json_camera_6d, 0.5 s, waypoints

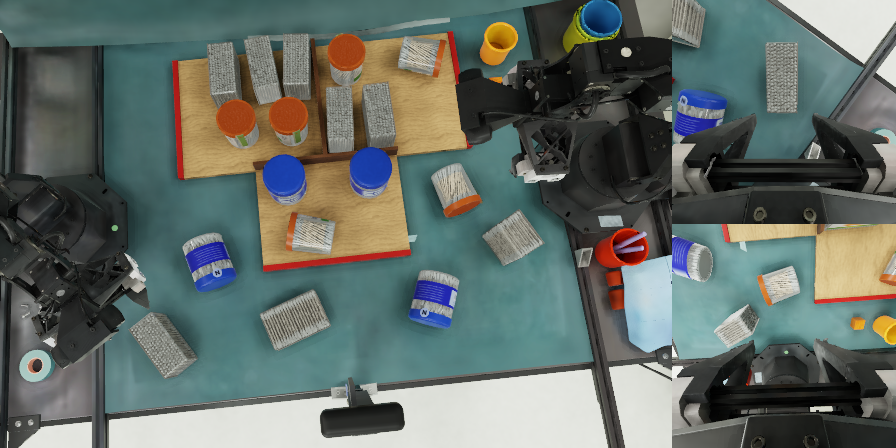R 251 -112 740, -6 21 98, -8 -97 21, 66. L -324 142 800, 26 50 83, -77 62 -14, 66. Camera 930, -1 -21 -98
{"right": {"position": [0.251, -0.112, 0.740], "rotation": [-0.995, 0.065, -0.071, -0.079, -0.974, 0.210], "gripper": 0.066}, "left": {"position": [-0.324, 0.142, 0.800], "rotation": [0.586, 0.603, -0.541, -0.769, 0.625, -0.137], "gripper": 0.066}}

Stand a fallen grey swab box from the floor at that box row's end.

{"right": {"position": [0.251, -0.112, 0.740], "rotation": [-0.995, 0.066, -0.073, -0.080, -0.974, 0.210], "gripper": 0.067}, "left": {"position": [-0.304, 0.172, 0.860], "rotation": [0.589, 0.615, -0.524, -0.768, 0.628, -0.127], "gripper": 0.067}}
